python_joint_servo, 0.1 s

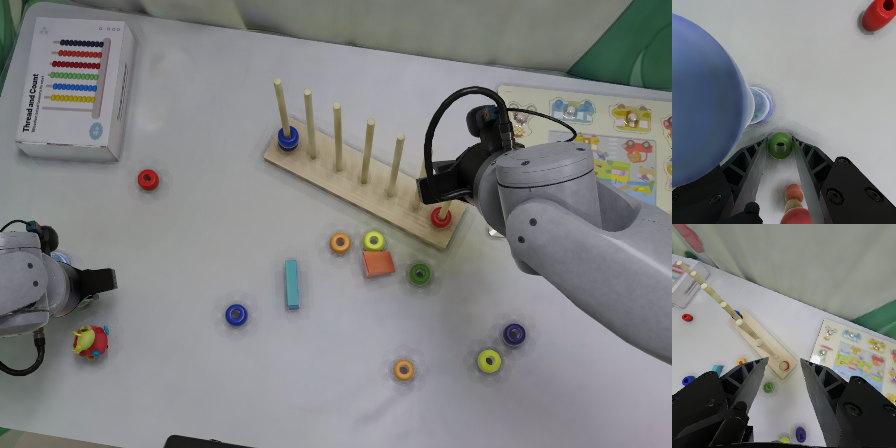R joints -11 -27 1 -123 124 41 -51, 424 -127 225, 46 20 -87, 40 -92 0, 38. L joints 3 -7 47 -119 -128 10 44, 244 328 16, 15 6 -99, 34 -94 0, 27. Camera 81 -39 1092, 28 4 -96, 16 -99 0
right.servo_j([-0.193, -0.470, 0.021, -2.143, 2.160, 0.711, -0.892])
right.gripper.move(0.038)
left.servo_j([0.058, -0.129, 0.822, -2.076, -2.229, 0.167, 0.772])
left.gripper.move(0.027)

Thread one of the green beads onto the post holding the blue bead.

right.servo_j([-0.203, -0.440, 0.016, -2.173, 2.145, 0.705, -0.885])
left.servo_j([0.035, -0.102, 0.809, -2.122, -2.239, 0.183, 0.815])
left.gripper.move(0.000)
